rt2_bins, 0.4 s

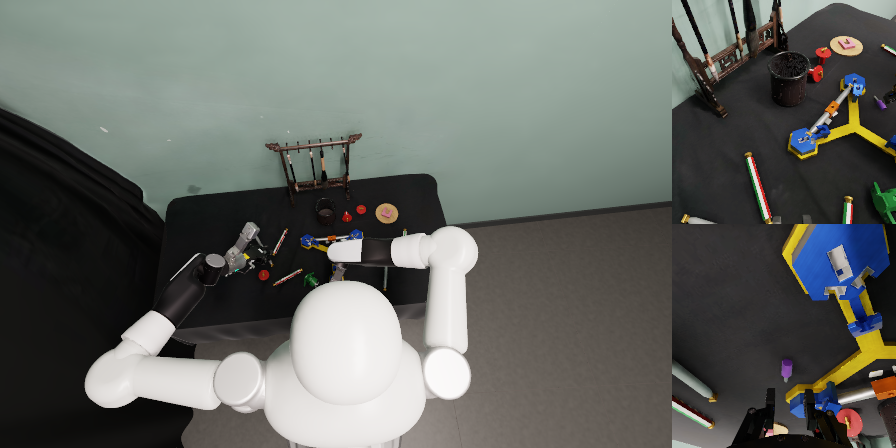R 448 -74 61, 33 -19 -93, 50 86 0, 27. L 448 256 152, 50 -50 -71, -71 -70 0, 20. Camera 0 -2 1267, 44 0 -90, -5 -100 -2

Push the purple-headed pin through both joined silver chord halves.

0 134 124 109 128 128 128 151 128 128 128 128 128 128 182
